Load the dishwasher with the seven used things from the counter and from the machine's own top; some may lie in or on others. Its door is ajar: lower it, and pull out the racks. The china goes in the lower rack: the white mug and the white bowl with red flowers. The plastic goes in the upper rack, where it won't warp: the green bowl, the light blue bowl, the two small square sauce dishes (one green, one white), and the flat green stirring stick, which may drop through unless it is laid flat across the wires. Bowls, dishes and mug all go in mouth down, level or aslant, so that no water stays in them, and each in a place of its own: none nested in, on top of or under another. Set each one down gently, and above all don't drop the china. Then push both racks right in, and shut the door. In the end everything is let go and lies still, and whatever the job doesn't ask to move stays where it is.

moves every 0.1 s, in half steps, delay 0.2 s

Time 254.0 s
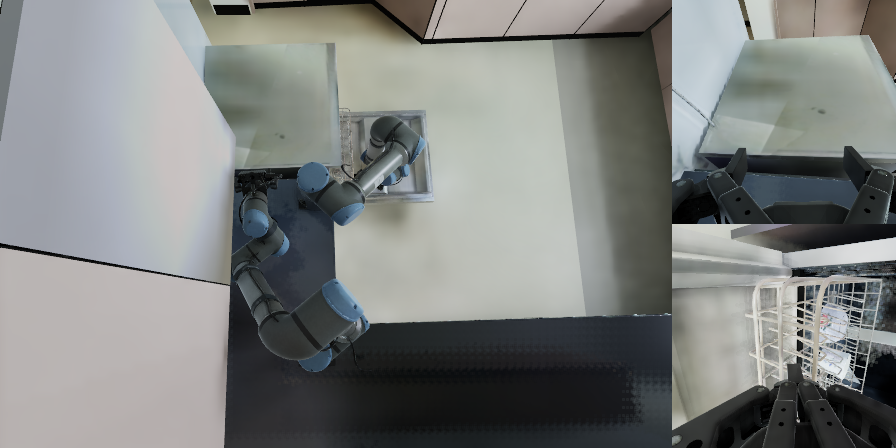C579 R525999426418556507444418497000 L429838366485562577599509512087

R460500495499502508500
R462500495501502508500
R470500494
R470500494500500504500
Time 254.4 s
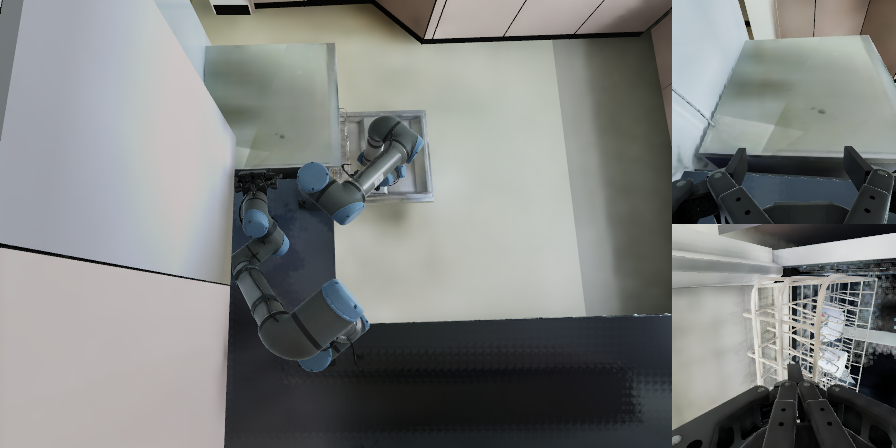C579 R519999426416553508446416498000 L429838366485562577599509512087

R468500496500500506500
R462500495499502508500
R462500495499502508500
R470500496
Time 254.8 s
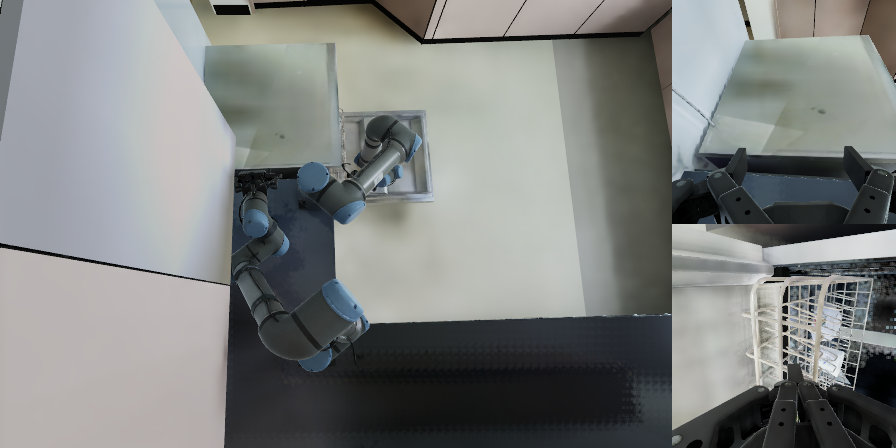C579 R514999426414551509449414497000 L429838366485562577599509512087

R470500496500500506500
R470500494500502506500
R462500495499502508500
R462500495499502508500
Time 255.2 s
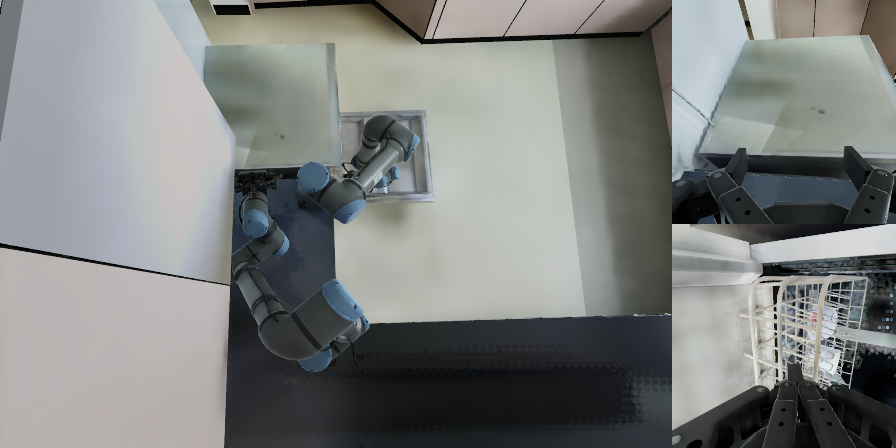C579 R509999426413548509452413498000 L429838366485562577599509512087

R470500496500500506500
R472500494500502506500
R470500494500502506500
R462498495499502508500
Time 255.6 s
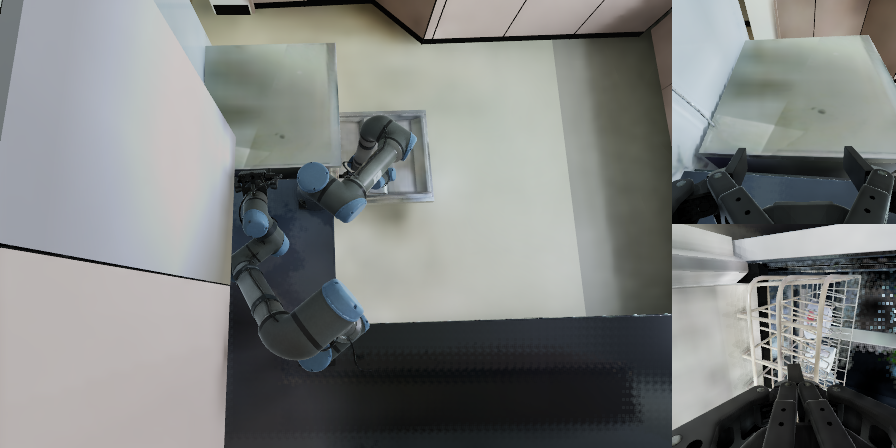C579 R504999425411545510455411498000 L429838366485562577599509512087

R462498495499500508500
R470500496500500506500
R472500494500502506500
R472500496
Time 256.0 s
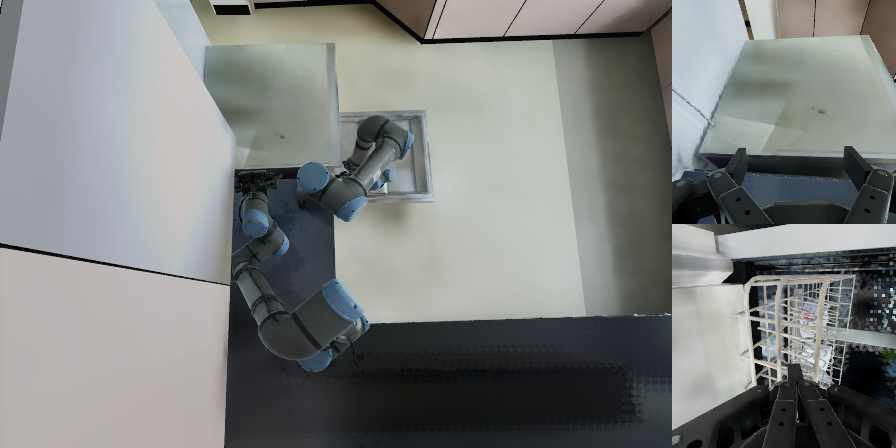C579 R498999425409541511459409498000 L429838366485562577599509512087

R470500496500502506500
R472500496500500506500
R476500496500500506500
R476500496500500504500
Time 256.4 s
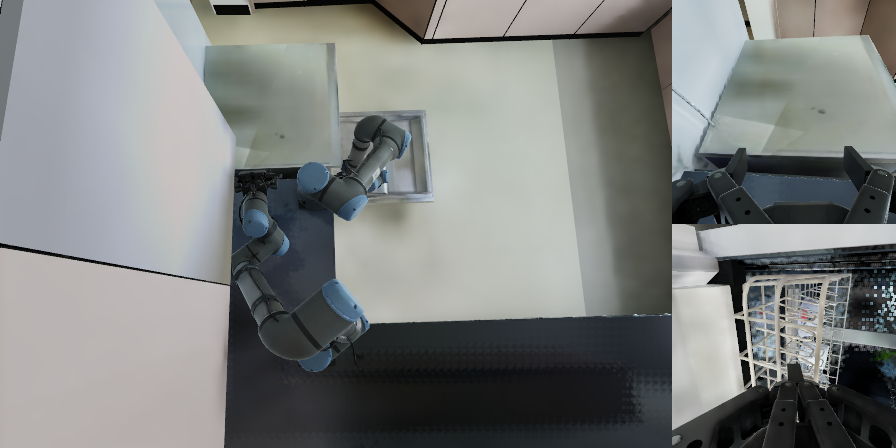C579 R494999425408538512461408498000 L429838366485562577599509512087

R478500496
R480500495500502504500
R482498495
R484500495
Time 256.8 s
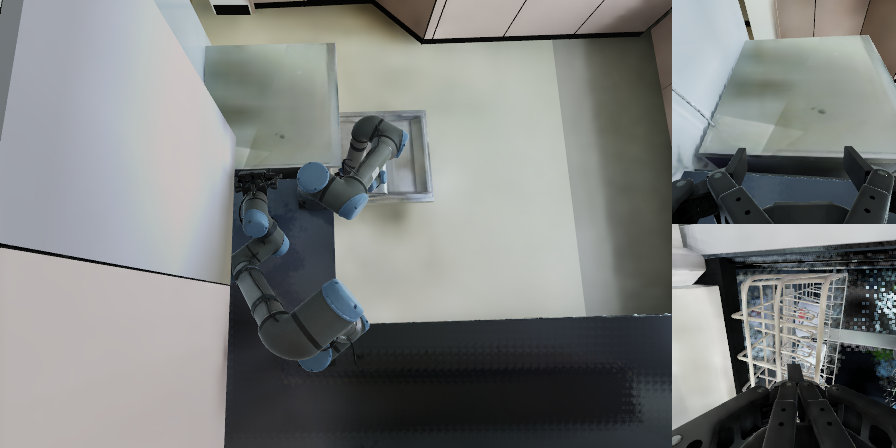C579 R490999425408536512463407498000 L429838366485562577599509512087

R484500497
R488500497
R488500495500500504500
R490500495
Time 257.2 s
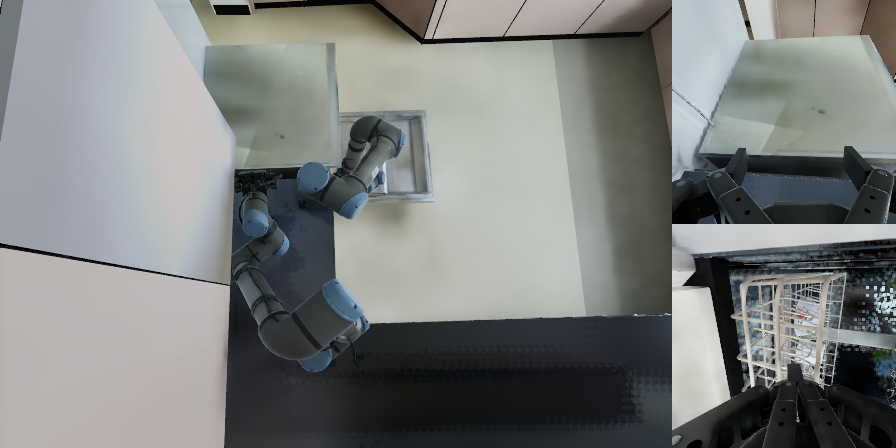C579 R488999425407535512464407498000 L429838366485562577599509512087

R490500495
R490500497
R490498497
R490500497
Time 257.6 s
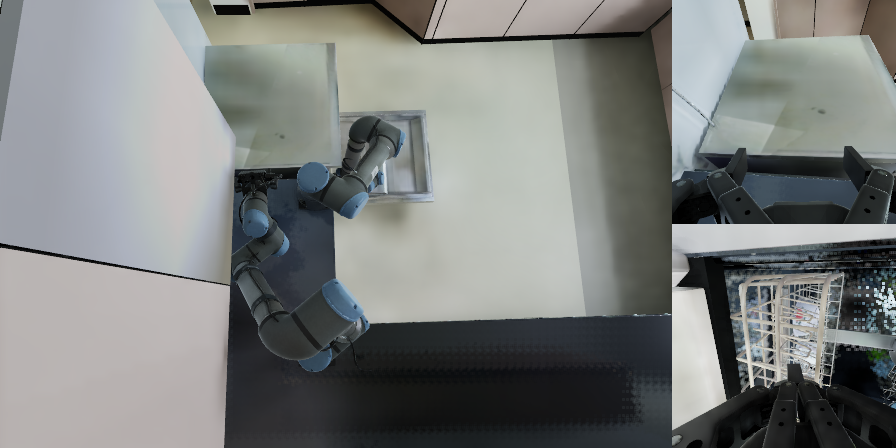C579 R486999425407534512465406498000 L429838366485562577599509512087

R494500496
R494500498
R494500498
R492500497
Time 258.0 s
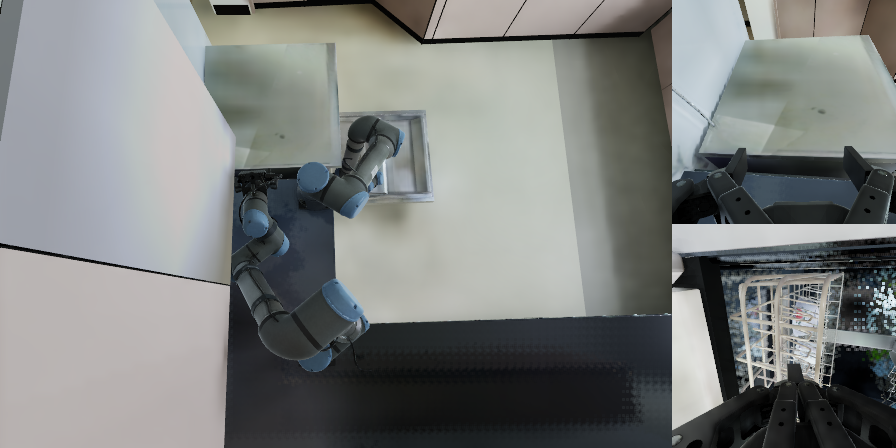C579 R485999424407534512466406498000 L429838366485562577599509512087

R492500495
R492500495
R494500496500500502500
R494500496
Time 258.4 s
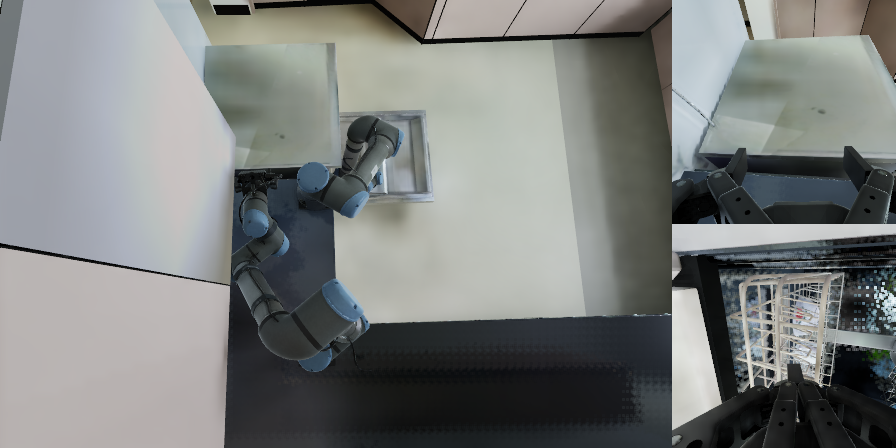C579 R484999425407534512465406498000 L429838366485562577599509512087

R494500496
R492500497
R492500497
R494500498
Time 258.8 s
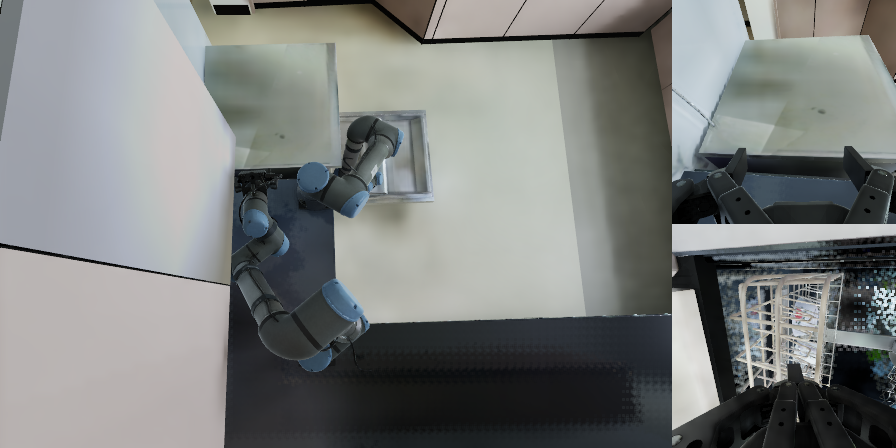C579 R484999424407533512466406498000 L429838366485562577599509512087

R496500498
R496500498500500502500
hold
hold
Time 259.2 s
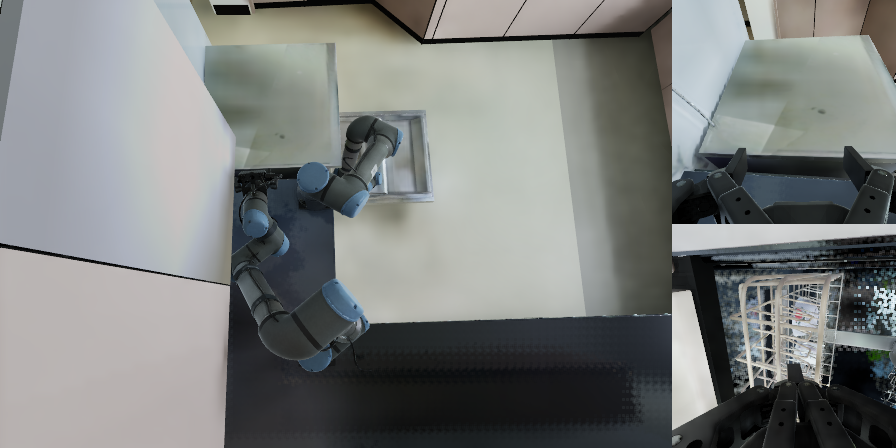C579 R483999424407533512466406498000 L429838366485562577599509512087

hold
hold
hold
R498500500
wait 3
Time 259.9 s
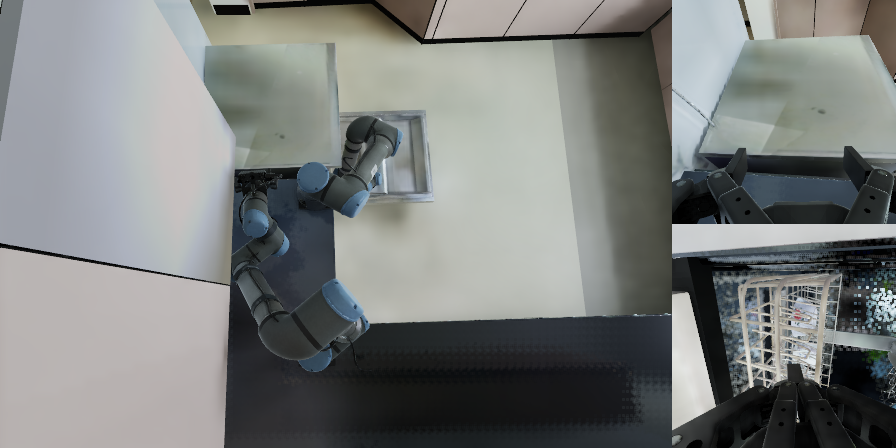C579 R483999424406533512467406498000 L429838366485562577599509512087

hold
R498500500
R498500500
R498500500
R500500500
R500500500
R502498498
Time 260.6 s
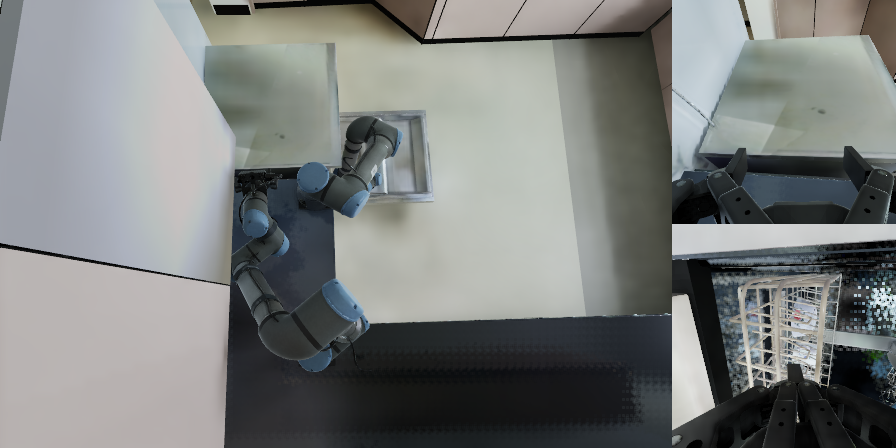C579 R482999424406533512467406498000 L429838366485562577599509512087

R512500501
R512500501
R512500503
R504500504
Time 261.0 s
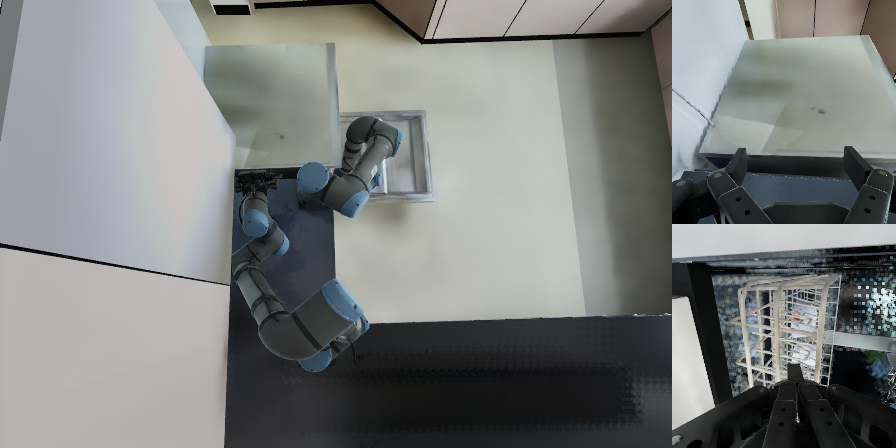C579 R483999423406532512467406499000 L429838366485562577599509512087

R504500504
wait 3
R512502503502502498500
R544508507506508494500
R589518511511516487500
R638526506516524477500
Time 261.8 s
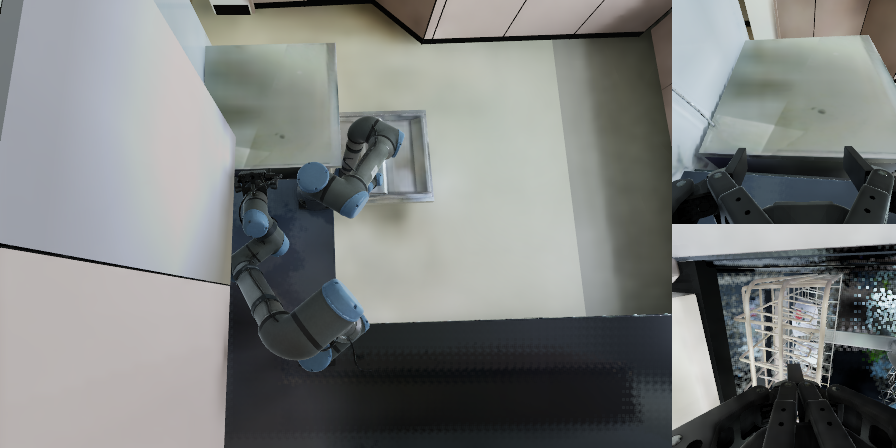C579 R485999424407533513466406498000 L429838366485562577599509512087

R677534491516530471500
R709536469517536465500
R727538441515538461500
R730534407509538459500
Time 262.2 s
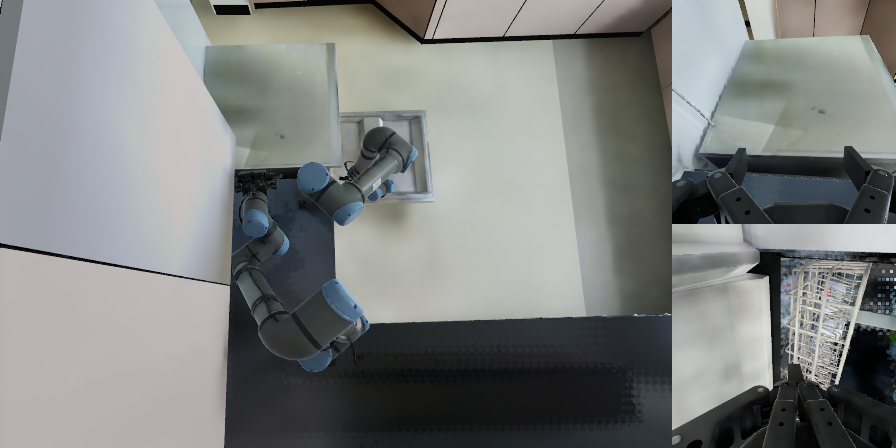C579 R511999423416544531453412496000 L429838366485562577599509512087

R720530380505536458500
R695524362499534462500
R661518362496530468500
R617512378496524476500
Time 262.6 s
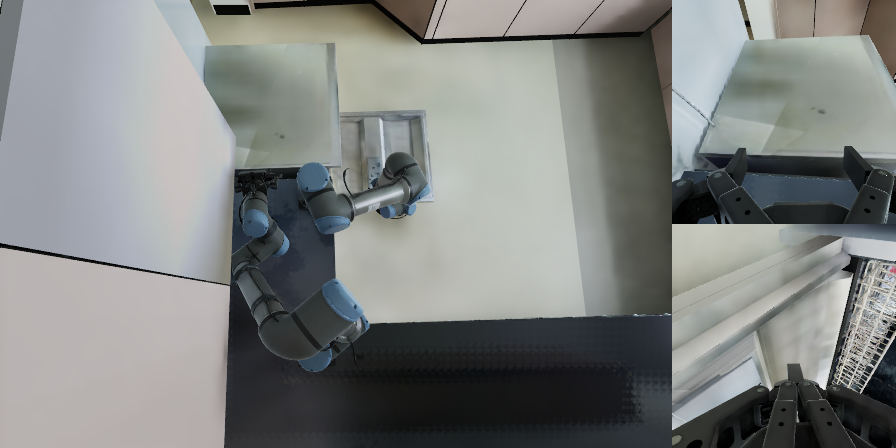C579 R551999406439560551432427505000 L429838366485562577599509512087

R572508419497516486500
R531504464498506494500
R509500493
hold
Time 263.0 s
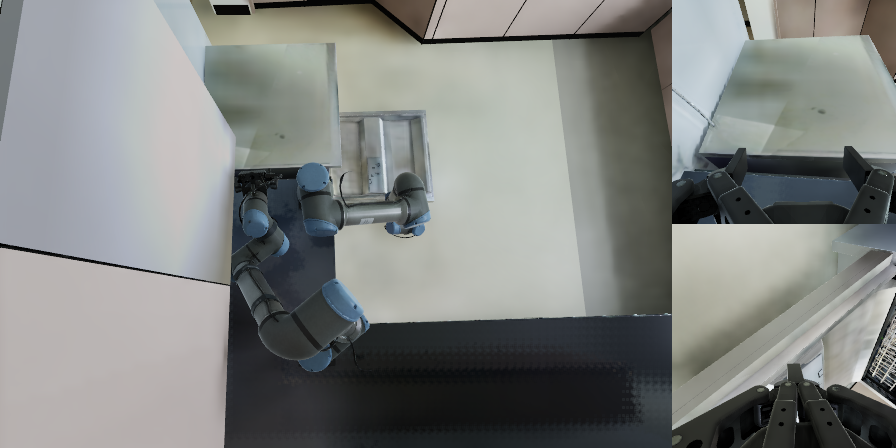C579 R570999387455569557424437516000 L429838366485562577599509512087

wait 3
R500518502503498492500
R502562506510492475500
R497612510517482455500
R485634511520476443500
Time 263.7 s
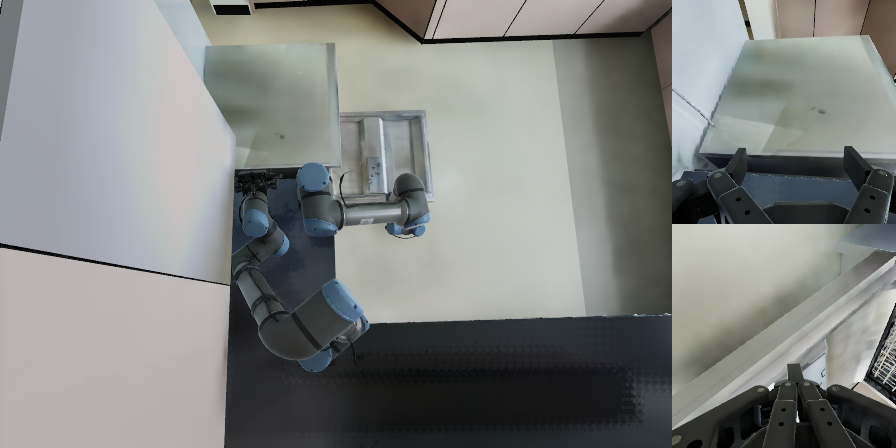C579 R572999387457570557422440516000 L429838366485562577599509512087

R475620508518476445500
R475580506513484461500
R484536503507492482500
R492510501
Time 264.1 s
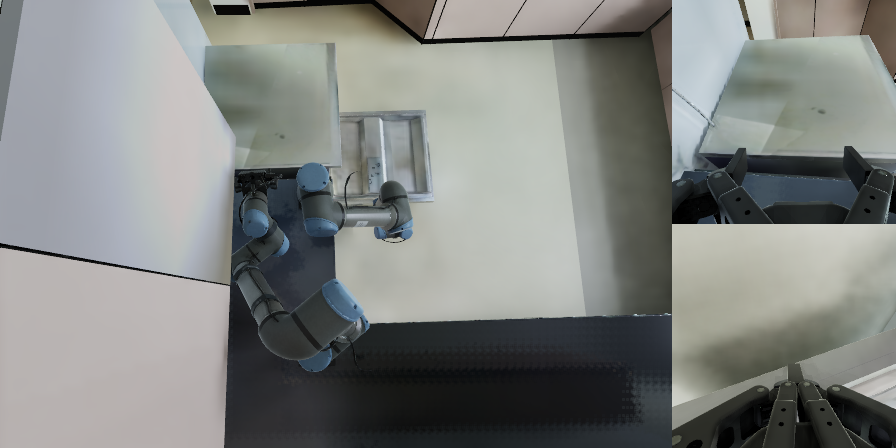C579 R570999388473575561405467499000 L429838366485562577599509512087

hold
hold
hold
hold
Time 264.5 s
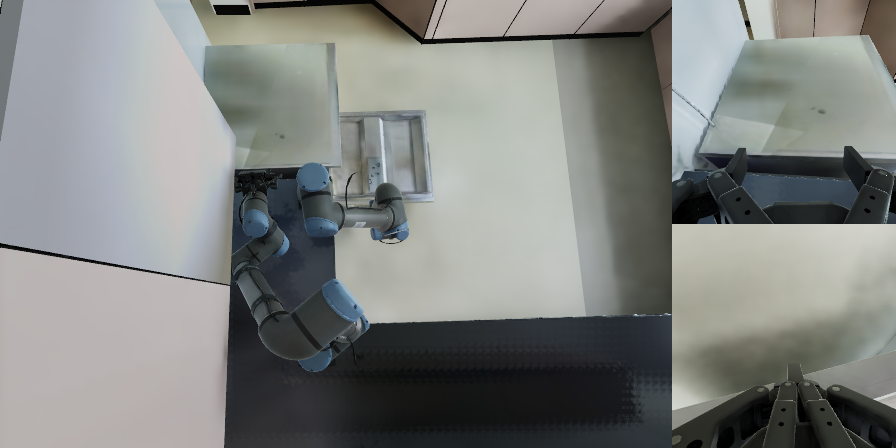C579 R569999389476575562404472496000 L429838366485562577599509512087

hold
hold
hold
hold
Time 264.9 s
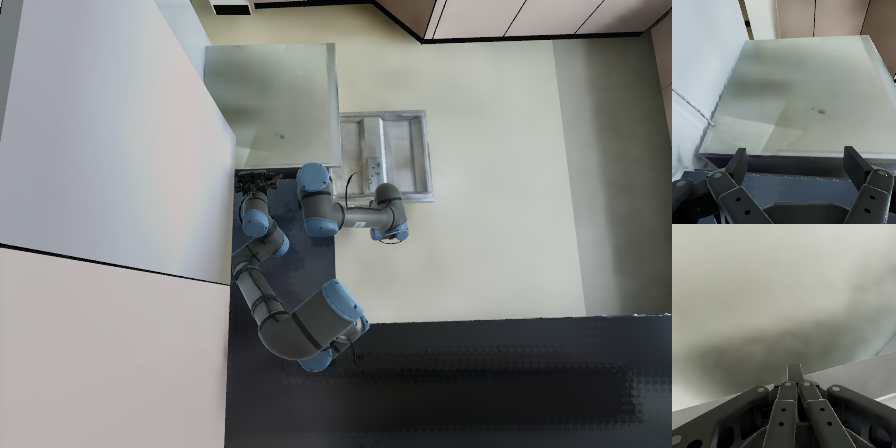C579 R569999389475575562404472496000 L429838366485562577599509512087

R497508508
R495518514
R493522519
R493522519
R492522521
R492524521
